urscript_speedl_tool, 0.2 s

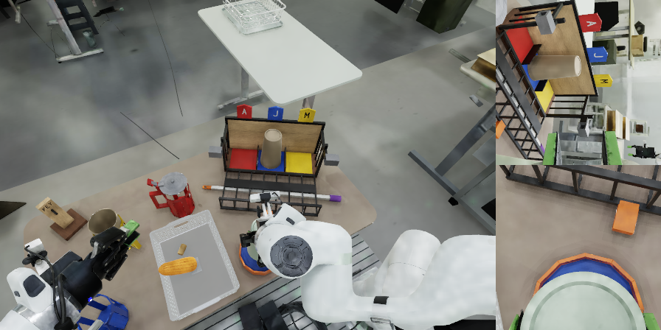R 42 758 318, -10 87 49, 98 0 20, 69. L -251 564 241, 40 29 87, 21 -95 22, 30. Camera 943, 0 80 60, 100 0 0

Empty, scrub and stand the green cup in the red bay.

speedl(in_tool([0.016, 0.000, -0.030, 0.00, 0.00, 0.00]), a=5) # right
rq_move(166) # right
speedl(in_tool([0.000, 0.000, 0.000, 0.00, 0.00, 0.00]), a=5) # left
rq_move(163) # left
